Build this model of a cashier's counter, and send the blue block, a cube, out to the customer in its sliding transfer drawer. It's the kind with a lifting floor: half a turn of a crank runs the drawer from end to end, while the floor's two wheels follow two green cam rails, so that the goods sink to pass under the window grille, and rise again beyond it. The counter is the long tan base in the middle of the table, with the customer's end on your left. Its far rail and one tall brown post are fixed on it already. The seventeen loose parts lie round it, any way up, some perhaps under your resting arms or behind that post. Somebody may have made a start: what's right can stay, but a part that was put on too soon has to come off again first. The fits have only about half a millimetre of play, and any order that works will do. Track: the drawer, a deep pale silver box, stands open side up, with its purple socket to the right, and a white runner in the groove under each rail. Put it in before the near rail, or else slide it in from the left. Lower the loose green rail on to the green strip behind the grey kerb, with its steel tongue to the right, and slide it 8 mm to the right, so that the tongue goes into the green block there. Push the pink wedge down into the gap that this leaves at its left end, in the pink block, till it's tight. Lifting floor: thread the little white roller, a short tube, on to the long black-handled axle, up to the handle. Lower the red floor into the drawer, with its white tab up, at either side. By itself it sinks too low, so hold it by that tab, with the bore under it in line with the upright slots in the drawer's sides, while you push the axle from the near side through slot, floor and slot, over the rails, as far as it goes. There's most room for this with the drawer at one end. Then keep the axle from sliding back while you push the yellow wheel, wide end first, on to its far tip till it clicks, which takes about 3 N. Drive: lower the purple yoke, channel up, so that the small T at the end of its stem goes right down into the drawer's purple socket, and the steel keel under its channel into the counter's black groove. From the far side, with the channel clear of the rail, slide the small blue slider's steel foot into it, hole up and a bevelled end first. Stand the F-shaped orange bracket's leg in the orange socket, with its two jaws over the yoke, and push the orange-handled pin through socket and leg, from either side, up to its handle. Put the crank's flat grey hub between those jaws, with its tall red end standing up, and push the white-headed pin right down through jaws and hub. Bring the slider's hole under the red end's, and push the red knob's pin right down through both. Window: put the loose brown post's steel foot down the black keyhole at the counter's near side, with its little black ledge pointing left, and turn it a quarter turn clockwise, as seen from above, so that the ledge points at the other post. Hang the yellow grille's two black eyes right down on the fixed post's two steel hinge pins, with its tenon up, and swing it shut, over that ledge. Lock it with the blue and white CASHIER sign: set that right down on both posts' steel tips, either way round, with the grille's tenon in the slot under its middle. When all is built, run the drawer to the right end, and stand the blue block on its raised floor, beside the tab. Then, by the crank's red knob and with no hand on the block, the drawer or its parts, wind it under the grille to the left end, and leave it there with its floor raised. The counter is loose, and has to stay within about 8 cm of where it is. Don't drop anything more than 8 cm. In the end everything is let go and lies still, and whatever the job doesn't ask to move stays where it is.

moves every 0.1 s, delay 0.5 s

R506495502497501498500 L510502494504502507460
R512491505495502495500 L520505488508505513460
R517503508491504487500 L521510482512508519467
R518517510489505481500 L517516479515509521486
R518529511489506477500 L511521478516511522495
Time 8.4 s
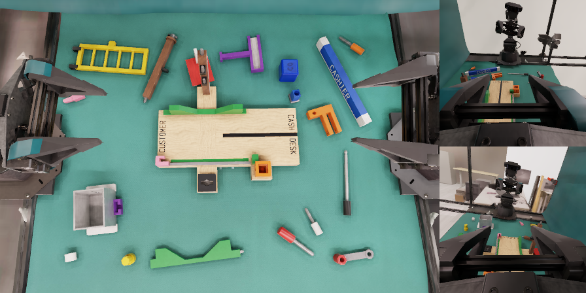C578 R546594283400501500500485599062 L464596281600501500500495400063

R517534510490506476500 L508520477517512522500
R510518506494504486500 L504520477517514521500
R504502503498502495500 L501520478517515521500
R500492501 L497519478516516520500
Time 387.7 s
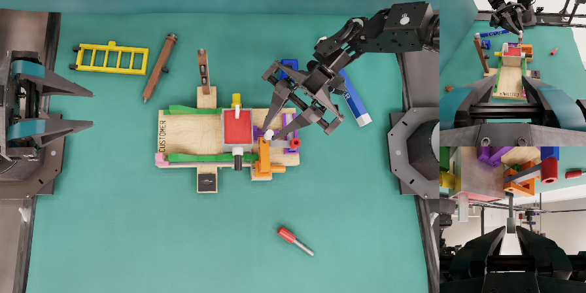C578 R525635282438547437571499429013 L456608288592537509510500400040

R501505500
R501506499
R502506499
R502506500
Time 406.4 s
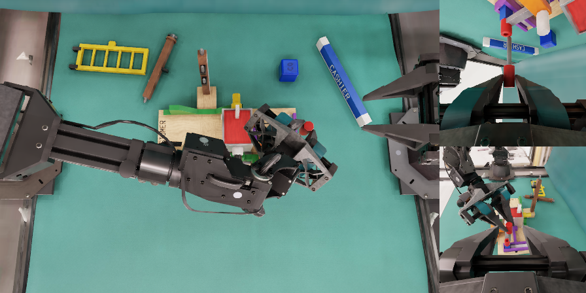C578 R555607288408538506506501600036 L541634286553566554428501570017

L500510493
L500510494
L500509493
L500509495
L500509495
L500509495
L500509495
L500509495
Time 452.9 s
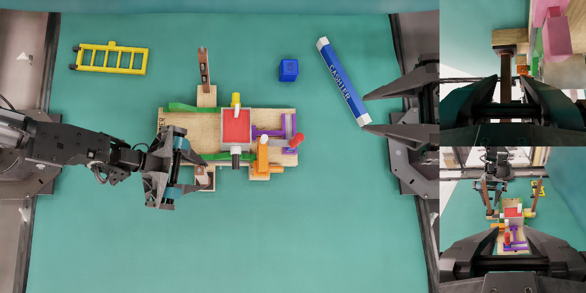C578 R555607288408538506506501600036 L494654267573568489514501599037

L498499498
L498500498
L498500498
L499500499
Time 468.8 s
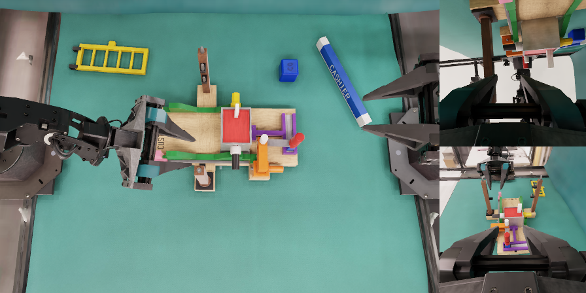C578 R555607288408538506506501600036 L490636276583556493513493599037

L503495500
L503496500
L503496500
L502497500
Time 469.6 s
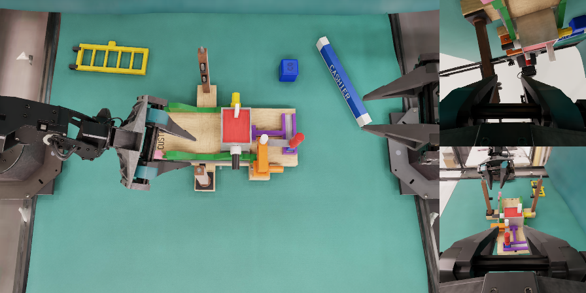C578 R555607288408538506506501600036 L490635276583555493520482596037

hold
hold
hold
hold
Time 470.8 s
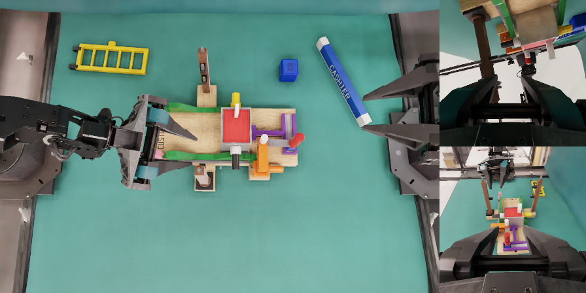C578 R555607288408538506506501600036 L491634276584554493520481596037

L509490517505498493500
L505497508502499497500
L502502501
L501502501
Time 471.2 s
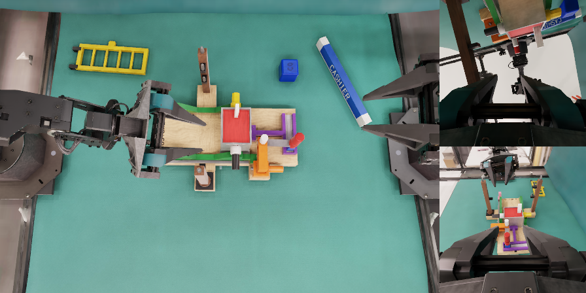C578 R555607288408538506506501600036 L496628282590544498513477596037

L501503501
L501503501
L500502500
hold
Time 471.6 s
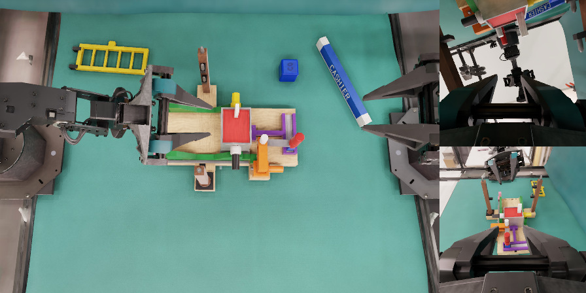C578 R555607288408538506506501600036 L499623287593537502509472596037

hold
hold
hold
hold
L500499502497498500500
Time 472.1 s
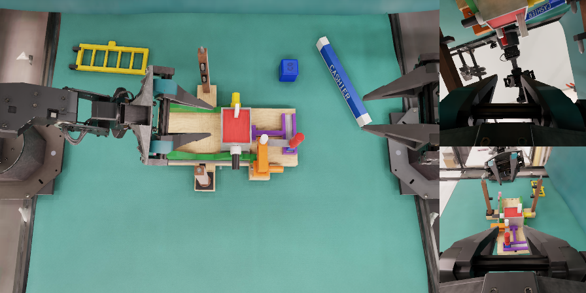C578 R555607288408538506506501600036 L499624287593537502509472596037

L501497505494496499500
L500497506492494499500
L500497506491494499500
L500497505490494499500
L500498505490494499500
L500497504493495499500
L500499502496497500500
L500498499
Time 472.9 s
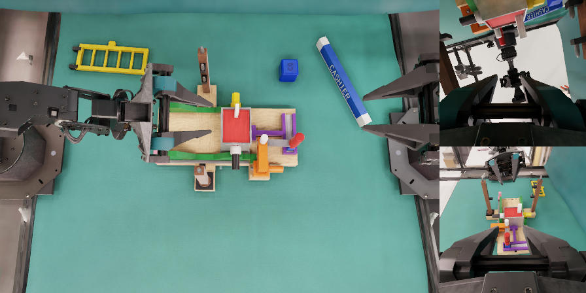C578 R555607288408538506506501600036 L499624289593537504505477597037

hold
L500498498
L500498498
L500498498
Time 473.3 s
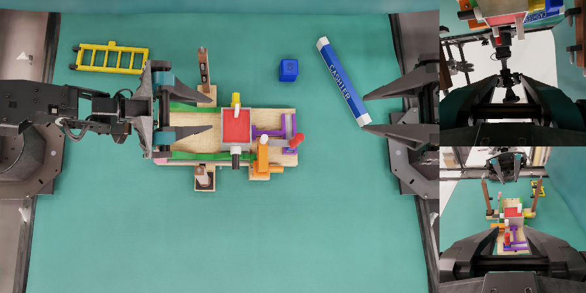C578 R555607288408538506506501600036 L499624290593537506499486599037

L500498498
hold
hold
hold
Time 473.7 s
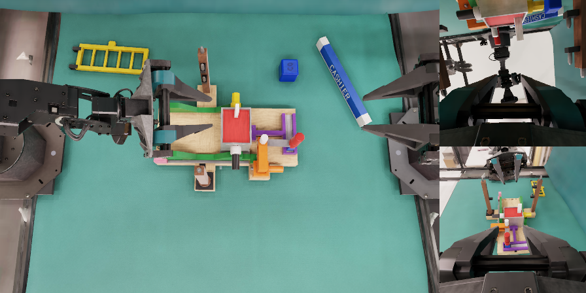C578 R555607288408538506506501600036 L499624291593537507497487599037

hold
hold
hold
hold
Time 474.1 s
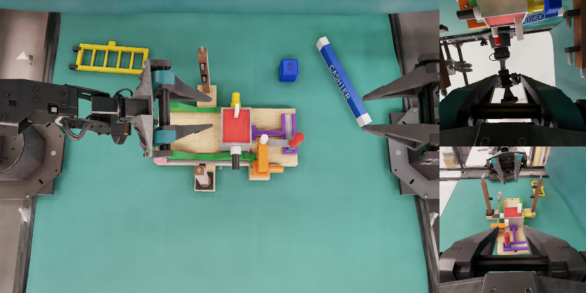C578 R555607288408538506506501600036 L499623291593537507498487599037

L500496503497498498500
L499493507494495496500
L498491511493494495500
L498493512492493496500
L497494517491491496500
L496493520489489495500
L495493520488489495500
L495495521488489495500
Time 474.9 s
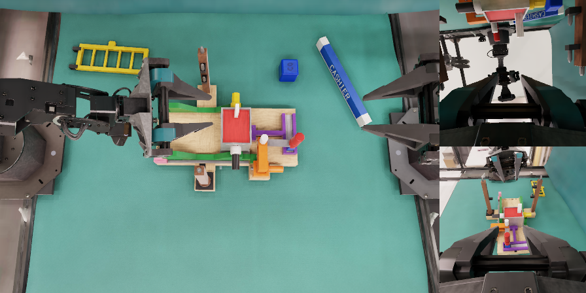C578 R555607288408538506506501600036 L500621291594535508495492600037

L494496522488488495500
L494495522488488495500
L493497521488488496500
L493498522487488496500
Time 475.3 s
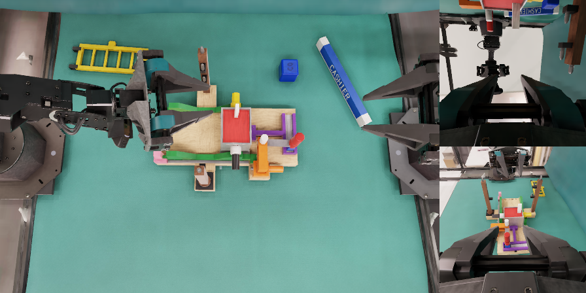C578 R555607288408538506506501600036 L499617295595530514484506598037

L492498522488489495500
L492497523488488494500
L492498523489488495500
L491500522488488495500
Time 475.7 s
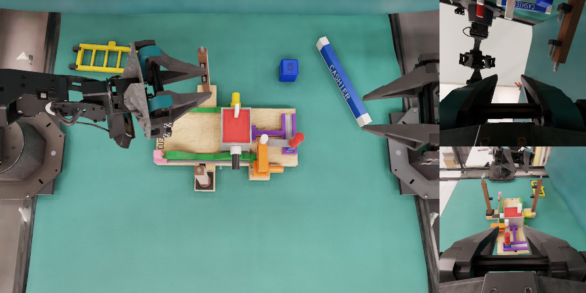C578 R555607288408538506506501600036 L499615300594526521474520594037

L490501522487488495500
L490500522488488495500
L489502522488488495500
L489502521488488495500
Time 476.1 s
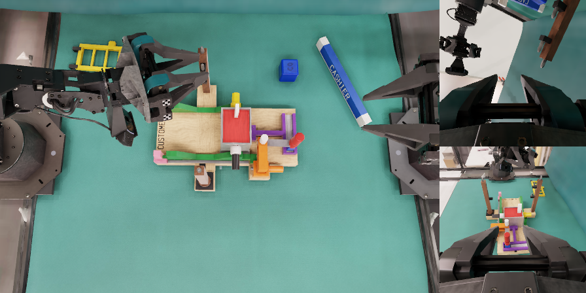C578 R555607288408538506506501600036 L497612307593523530463537585037

L488502522488488495500
L488503522488488495500
L487504522488488495500
L487505521487488495500
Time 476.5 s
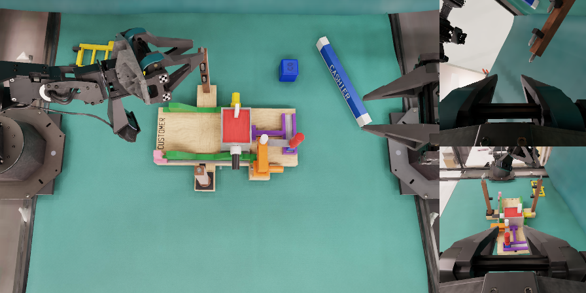C578 R555607288408538506506501600036 L495611312590522537457550575037

L487505521488488495500
L487505521488488494500
L486505521488488494500
L485506520488488495500
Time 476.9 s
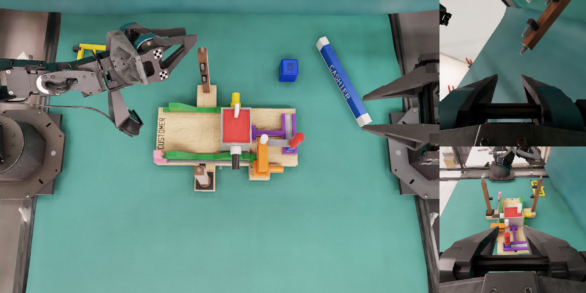C578 R555607288408538506506501600036 L492610318586522545452563562037

L485507520488487495500
L485507519488487494500
L485508518488488494500
L484507519488488495500
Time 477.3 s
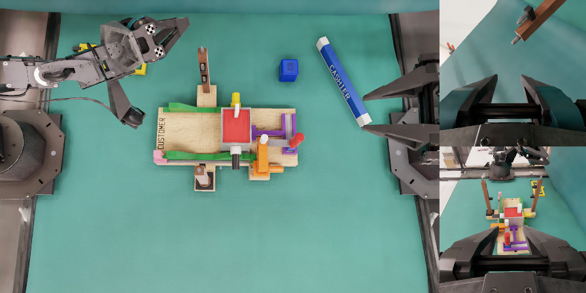C578 R555607288408538506506501600036 L489609324582522553450574546037

L483509519488487495500
L484509518489487495500
L484508516489488494500
L484509516488488494500
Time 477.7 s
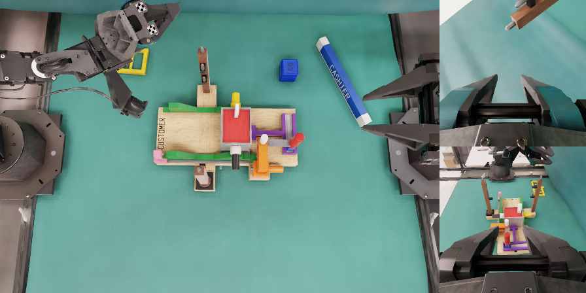C578 R555607288408538506506501600036 L486610330576524561451583528037

L484509516488487494500
L484509515489487494500
L484509514489488493500
L484510514488488494500
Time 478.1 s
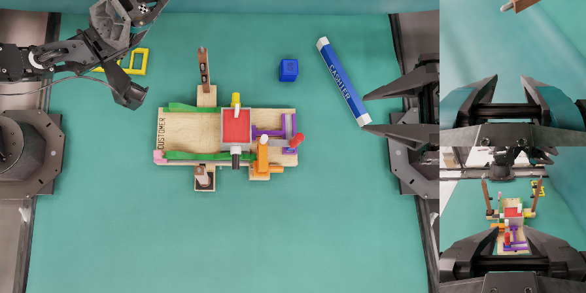C578 R555607288408538506506501600036 L481611335569528567455588510037

L483510514489487494500
L484510513489487494500
L484509512489488493500
L484509512489488493500
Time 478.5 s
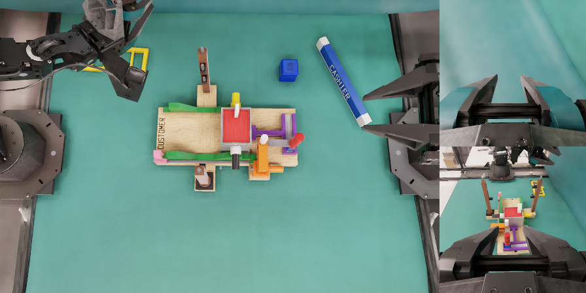C578 R555607288408538506506501600036 L477613339562532572462592492037

L484509512490487493500
L485509511490487493500
L486510510489488493500
L485511510489488493500
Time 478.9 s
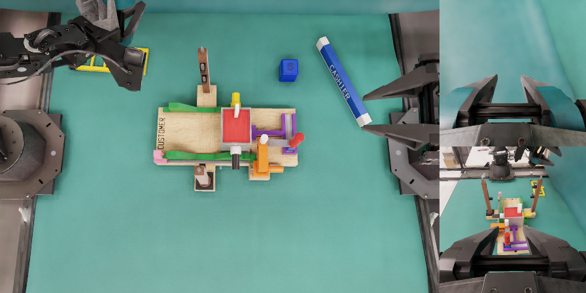C578 R555607288408538506506501600036 L472615343554537576471592475037

L485509510490487493500
L485509509490487493500
L486510508490487493500
L486509508490487493500
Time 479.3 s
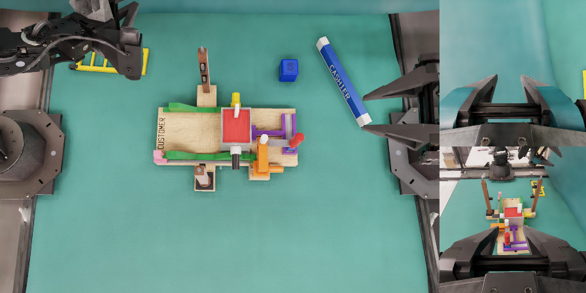C578 R555607288408538506506501600036 L467618346546542578483590461037

L486510508490487493500
L486510507491487493500
L487511507491487493500
L487511506491487493500
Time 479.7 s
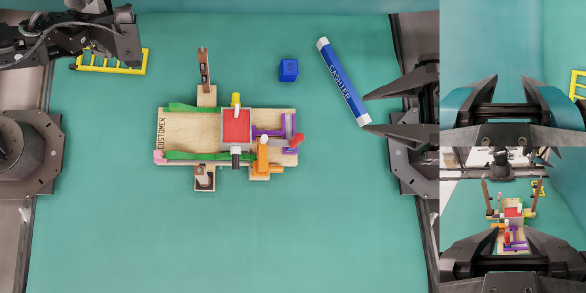C578 R555607288408538506506501600036 L463621349539548578497586448037

L487511506491487493500
L487511506491487493500
L487511505491487493500
L487512505491487493500
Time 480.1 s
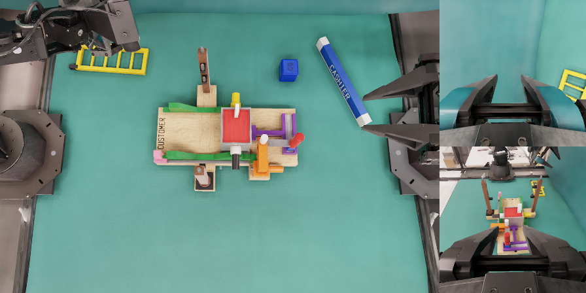C578 R555607288408538506506501600036 L458623351531555578515578439037

L488512505492487493500
L488511505492486493500
L488511504492486494500
L488511504492487494500
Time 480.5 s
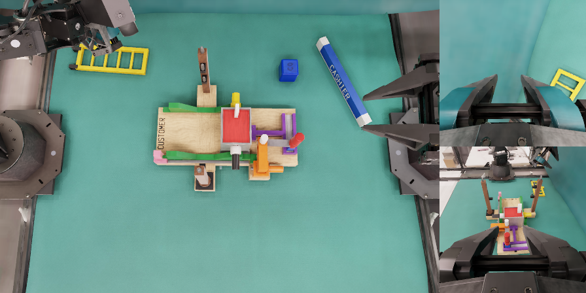C578 R555607288408538506506501600036 L454626352525560576530570435037

L488511503492487494500
L488511503492486493500
L489510503493486493500
L489510503493486494500
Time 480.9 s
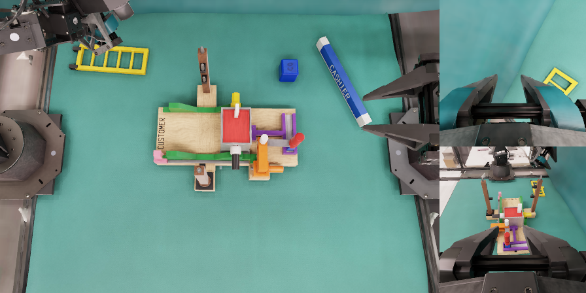C578 R555607288408538506506501600036 L450628353519565574546560435037

L492508503495491496500
L493507503496492497500
L492508503495490496500
L493508503496491496500
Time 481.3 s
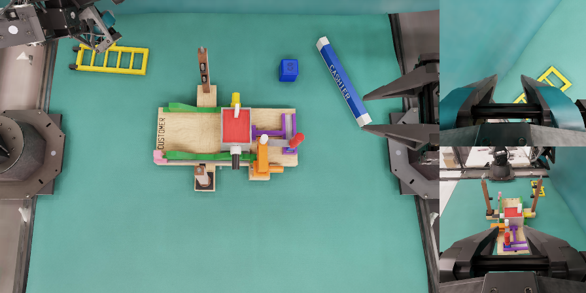C578 R555607288408538506506501600036 L446631353513570570561550439037

L492507503496490496500
L492508502495490496500
L492508502495491497500
L494506503497494498500
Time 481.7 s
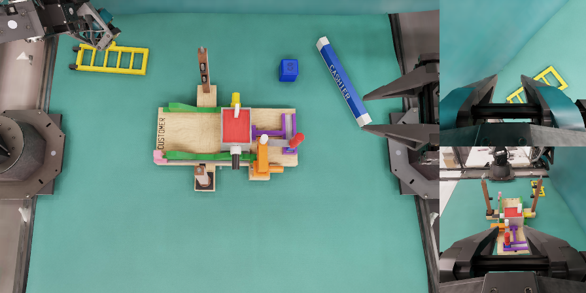C578 R555607288408538506506501600036 L443633353509574567571542444037

L497504503
L498504503
L499503503
L499503503
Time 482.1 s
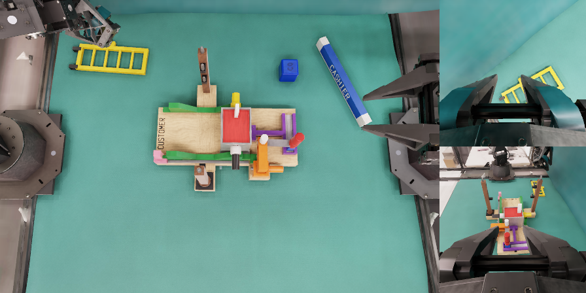C578 R555607288408538506506501600036 L441634353506577564579535450037

L498503503
L499502502
L499502502
hold
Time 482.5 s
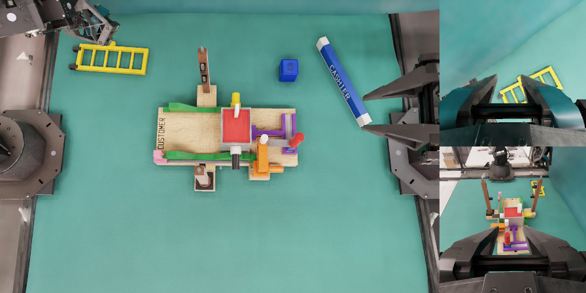C578 R555607288408538506506501600036 L440635353505578563582533453037

hold
hold
hold
L497502500499495498500
